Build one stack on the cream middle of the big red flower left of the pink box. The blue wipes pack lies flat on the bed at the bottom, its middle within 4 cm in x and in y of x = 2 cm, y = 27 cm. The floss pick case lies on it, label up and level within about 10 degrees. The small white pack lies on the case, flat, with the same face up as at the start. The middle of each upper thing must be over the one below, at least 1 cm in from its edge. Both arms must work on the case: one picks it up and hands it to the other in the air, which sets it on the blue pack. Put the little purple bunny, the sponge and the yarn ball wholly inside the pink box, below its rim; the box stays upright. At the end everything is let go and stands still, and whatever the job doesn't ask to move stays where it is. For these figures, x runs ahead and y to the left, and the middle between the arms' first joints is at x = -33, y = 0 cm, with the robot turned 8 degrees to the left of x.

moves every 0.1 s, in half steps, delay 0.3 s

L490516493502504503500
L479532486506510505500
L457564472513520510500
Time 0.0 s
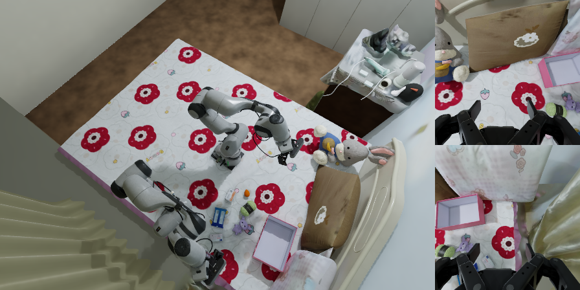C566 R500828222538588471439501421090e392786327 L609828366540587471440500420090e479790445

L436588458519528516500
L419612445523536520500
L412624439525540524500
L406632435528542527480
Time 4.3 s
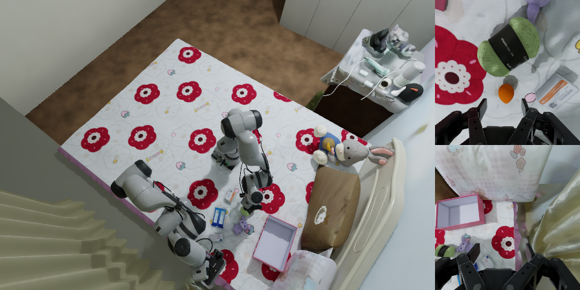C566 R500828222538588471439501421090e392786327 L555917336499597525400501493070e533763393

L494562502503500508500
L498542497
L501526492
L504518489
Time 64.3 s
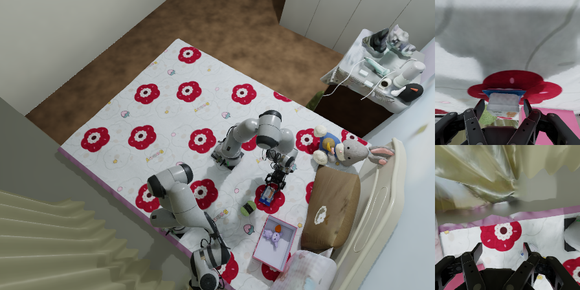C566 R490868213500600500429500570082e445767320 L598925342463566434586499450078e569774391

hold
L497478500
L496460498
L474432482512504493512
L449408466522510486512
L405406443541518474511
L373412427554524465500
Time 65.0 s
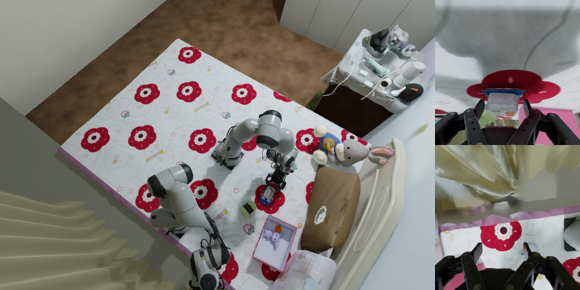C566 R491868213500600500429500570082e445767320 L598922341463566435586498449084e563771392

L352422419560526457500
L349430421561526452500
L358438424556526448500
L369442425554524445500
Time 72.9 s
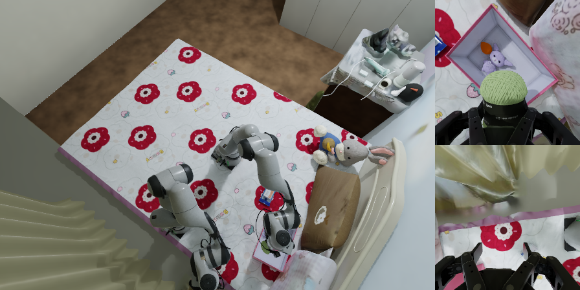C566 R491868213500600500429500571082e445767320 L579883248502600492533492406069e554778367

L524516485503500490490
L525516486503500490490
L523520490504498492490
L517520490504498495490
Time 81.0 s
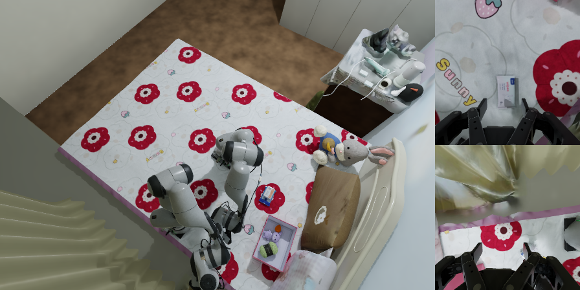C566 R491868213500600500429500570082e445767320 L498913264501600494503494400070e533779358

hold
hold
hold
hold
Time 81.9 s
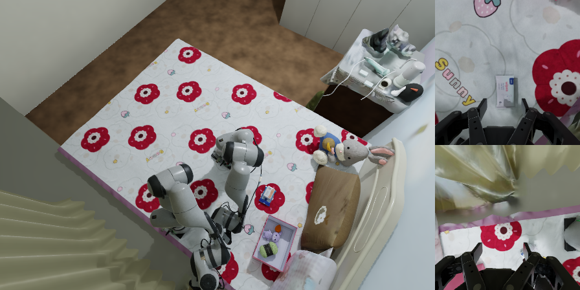C566 R491868213500600500429500570082e445767320 L498913263501600494503494400070e534779357

L500522500505502504500
L502544499510504507500
L500570497509504506500
L498588494508504507500
L496582491504504505500
L496570488
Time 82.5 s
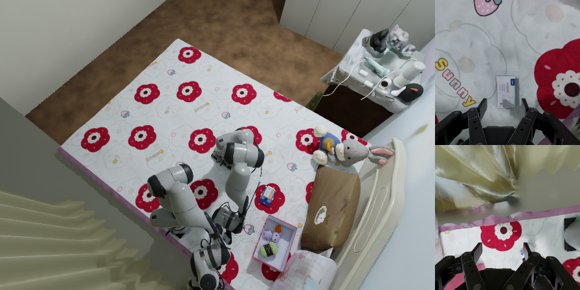C566 R491868213500600500429500570082e445767320 L498917264499600496503496400070e535782355

L499542488
L499518488
L500502490
L501494492496504495500
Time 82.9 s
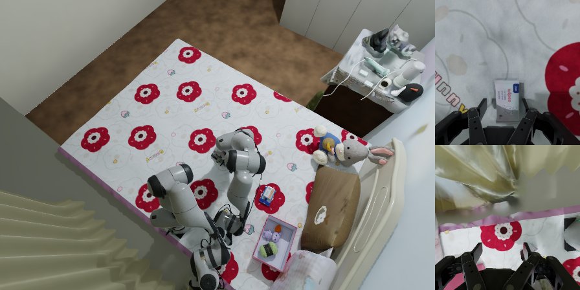C566 R491868213500600500429500570082e445767320 L498928264496600500503500400070e537787349

L501494494496504495500
L502496496
L503496498498502497460
L503496500499502498460
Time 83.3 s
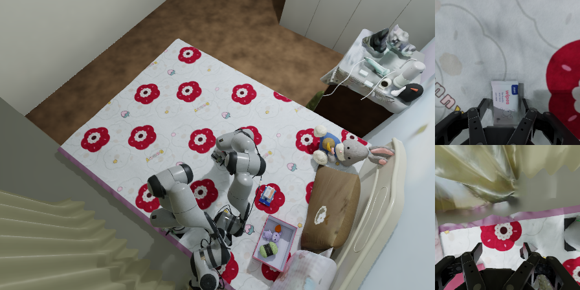C566 R491868213500600500429500570082e445767320 L497929263496600499502499400070e537789348

L504494502499500498460
L507496510502500499460
L508498511502500499460
L506498511503500500460
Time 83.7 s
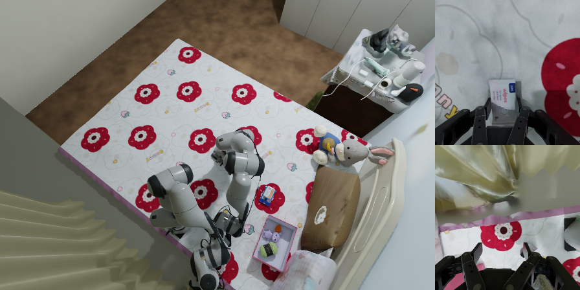C566 R491868213500600500429500570082e445767320 L497928261497600497502497400044e535789348

L506498511503500500460
L506498511
L506498511
L506498511
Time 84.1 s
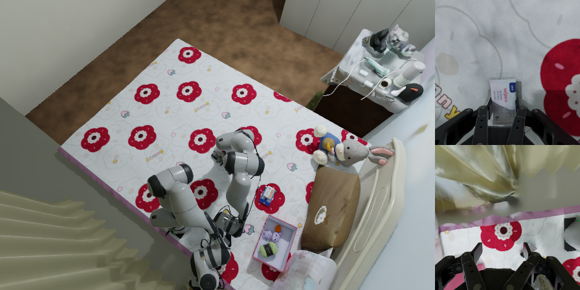C566 R491868213500600500429500570082e445767320 L497928261497600497501497400044e535789348

L506498511
L506498511
L506498511
L504498509
L502498509
L499498506
L496498505
L494498502
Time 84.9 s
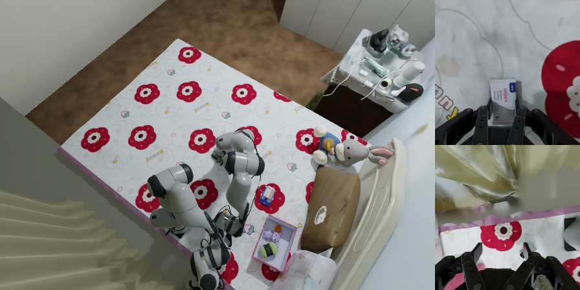C566 R491868213500600500429500570082e445767320 L498928262498600498501498400044e535788348

L493498500
L493498500
L494498499
L496498498
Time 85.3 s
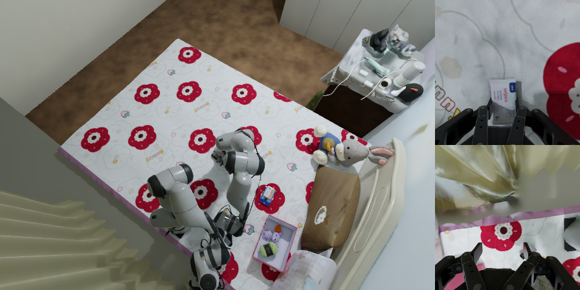C566 R491868213500600500429500570082e445767320 L499928263498600499501499400044e536788348

L498498497
hold
hold
hold
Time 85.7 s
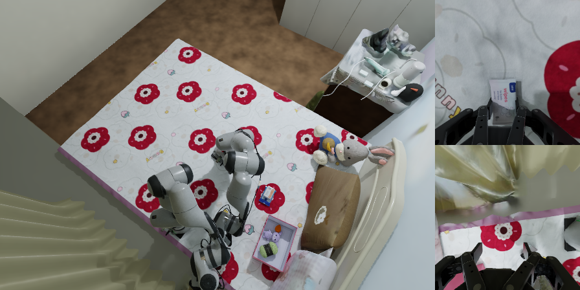C566 R491868213500600500429500570082e445767320 L498928263497600499502499400044e536787349

L503478500
L504458502
L536440525499490498490
L568432551500480497490
L608442584500470497490
L635454607502462496490
L646464618499460496490
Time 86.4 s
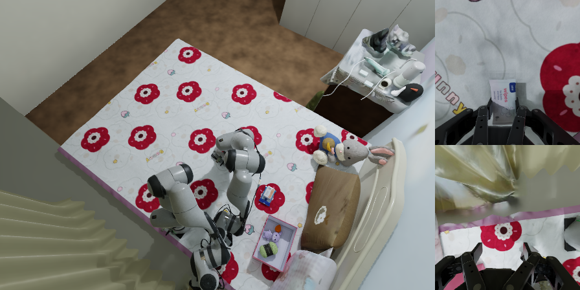C566 R491868213500600500429500570082e445767320 L500922263496600498506499400044e536783353

L646470618499458496490
L642472616498458497490
L638470611496458495490
L640468607496458495490
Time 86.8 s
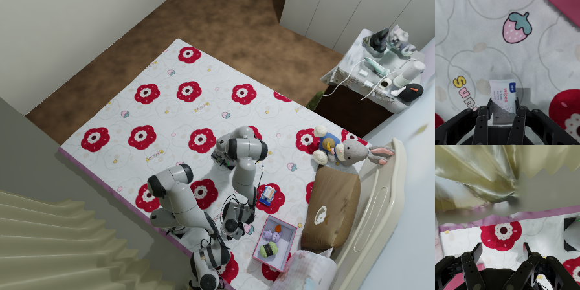C566 R491868213500600500429500570082e445767320 L521916279497600500526501403044e538774367

L641468605496456495490
L641466602496456495490
L640466600495458494490
L640466600496458495490
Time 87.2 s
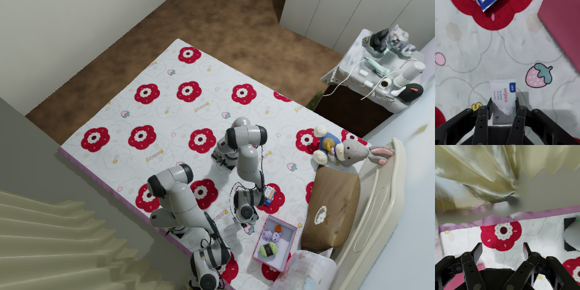C566 R491868213500600500429500570082e445767320 L542913296497600501547503412044e537767380

L639466599496458495490
L639466599496458495490
L639464599499458496490
L627470593500460497490
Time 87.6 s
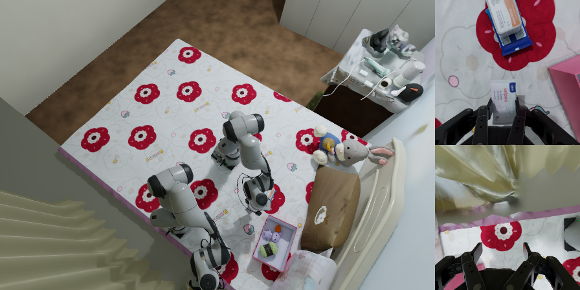C566 R491868213500600500429500570082e445767320 L564910312498600501566502425044e534764391

L618476584500462497490
L582498556500474497490
L551518532500484497490
L524520512500494497490
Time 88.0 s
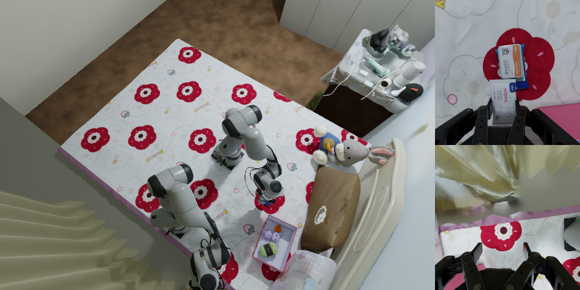C566 R491868213500600500429500570082e445767320 L584907328499600500582501442044e533762398

L515516496
L513512490
L513510488
L515510486
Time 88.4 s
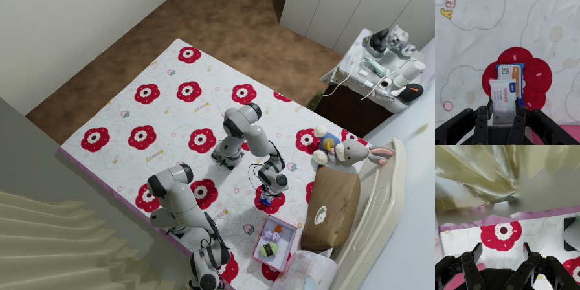C566 R491868213500600500429500570082e445767320 L589908333498600500585502448044e533762399

L515510486
L513508490
L511508492
L508504491
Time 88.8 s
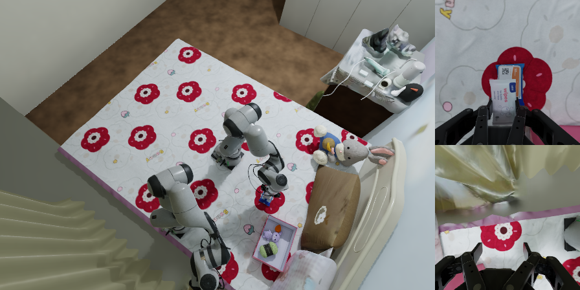C566 R491868213500600500429500570082e445767320 L589908333499600499585501448044e534762399

L504500492
L500498493
L498496497
L498496501
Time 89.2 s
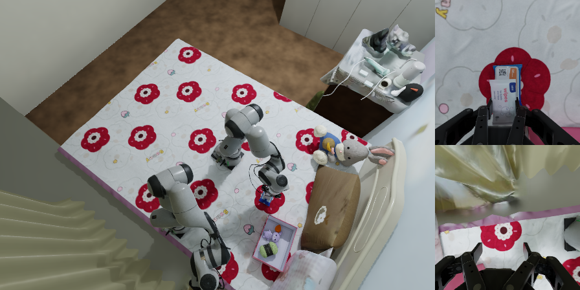C566 R491868213500600500429500570082e445767320 L591909332499600500585500448044e536763397

L498498504
L499498506
L498498504
L498498504
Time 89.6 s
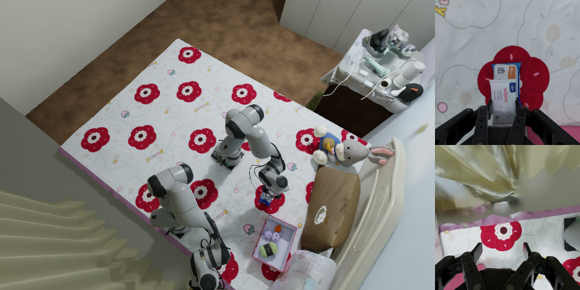C566 R491868213500600500429500570082e445767320 L591909331500600500585500448044e536763397

L498498504
L498498504
L498498504
L498498504
L508508521492502506490
L517518540484504512490
L522536546478504514490
L522550543477504512490
L514554525485502506490
L506554508492502503490
L502540493
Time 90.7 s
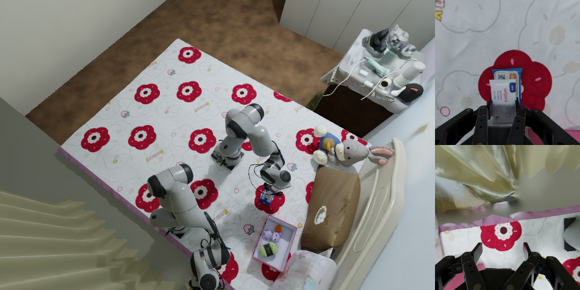C566 R491868213500600500429500570082e445767320 L594913339493599492584502446044e539763397

L500528487
L502516486
L505508486493498500490
L506506485493498500490
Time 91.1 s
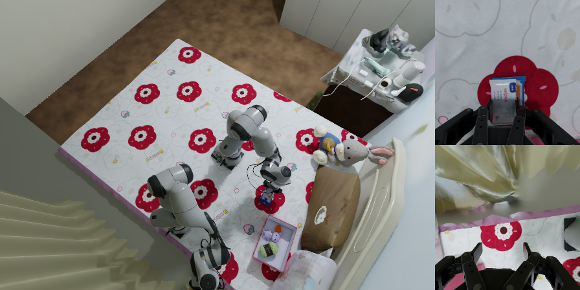C566 R491868213500600500429500570082e445767320 L594918341492599492584502445044e542764395

L508506487494500499490
L504508489496500501519
L501508492497500500519
L501508494498500501519
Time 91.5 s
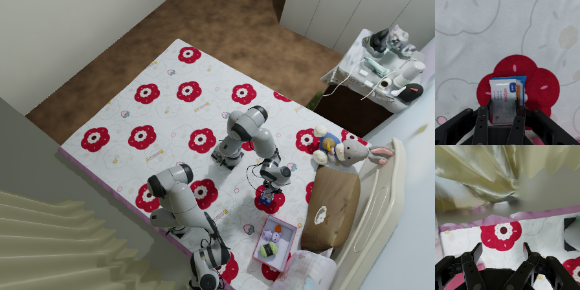C566 R491868213500600500429500570082e445767320 L594918340492599490584501446044e542764394

L500504497500500500512
hold
hold
hold
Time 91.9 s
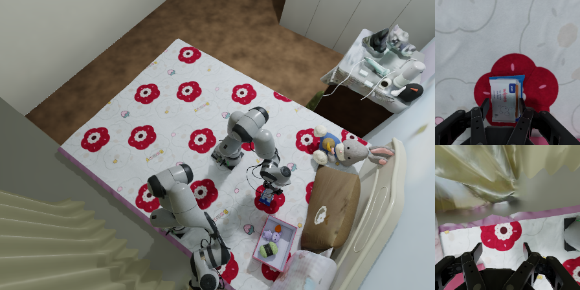C566 R491868213500600500429500570082e445767320 L594919339492599489584501446062e543764393

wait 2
L500478503
L501458504
L509420518
L515382536
L533354570
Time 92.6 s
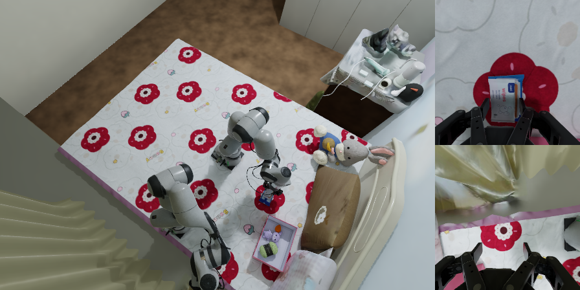C566 R491868213500600500429500570082e445767320 L595919338492599489584501445062e542764395

L548340601
L549350616
L545364616
L532398596
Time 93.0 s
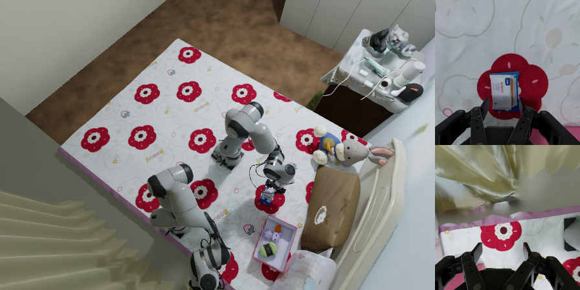C566 R491868213500600500429500570082e445767320 L599904341490599488583501445062e534762403

L523426578
L512458553506502498500
L507478540507502500500
L502488533507502500500
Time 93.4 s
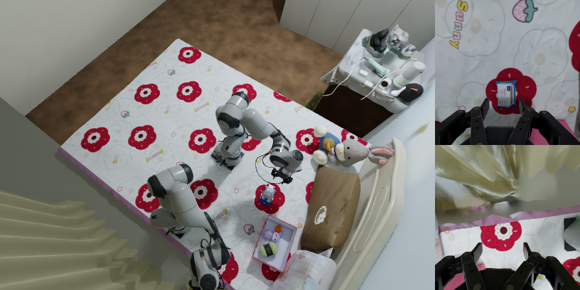C566 R491868213500600500429500570082e445767320 L605886354492599486584499446062e521762414

L503490530507502500500
L503490530507502500500
L503490530507502500500
L503490528
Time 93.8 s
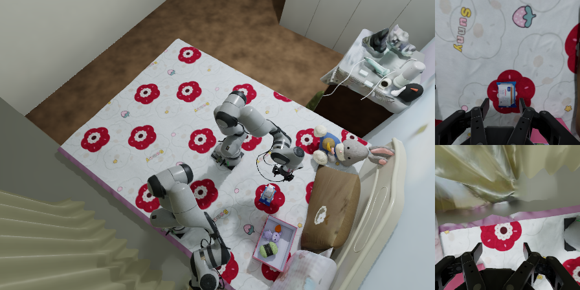C566 R491868213500600500429500570082e445767320 L605885354491599486584500446062e519762415

L502492519
L500492510
L497496502
hold
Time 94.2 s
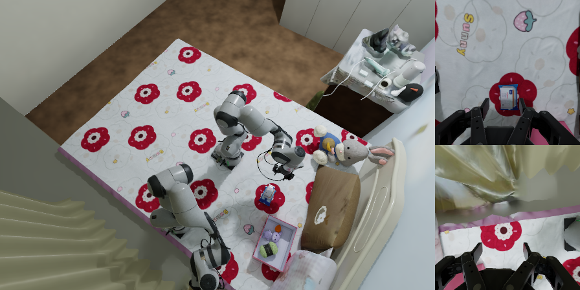C566 R491868213500600500429500570082e445767320 L606885358491599489584501445062e519763416

hold
L497504500
L497504500
L497504500
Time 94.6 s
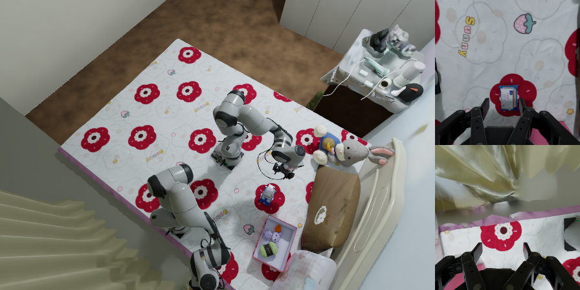C566 R491868213500600500429500570082e445767320 L606883358491599489584501445062e518763416

L497504500
hold
hold
hold
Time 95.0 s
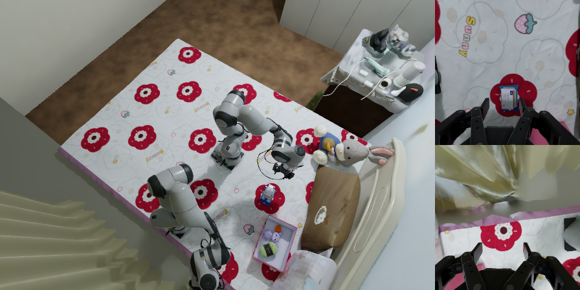C566 R491868213500600500429500570082e445767320 L606884358491599489584501446062e518763416

hold
hold
hold
hold
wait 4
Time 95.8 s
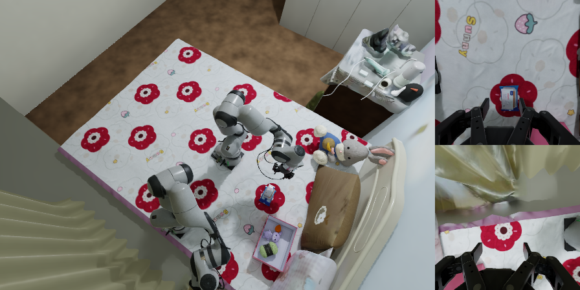C566 R491868213500600500429500570082e445767320 L606884358491599489584501446062e518763416

hold
hold
hold
hold
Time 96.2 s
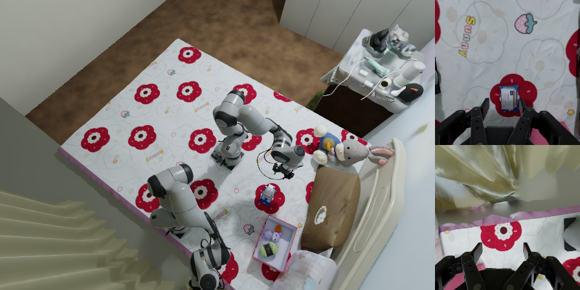C566 R491868213500600500429500570082e445767320 L606884358492599489584501446062e518763416

done
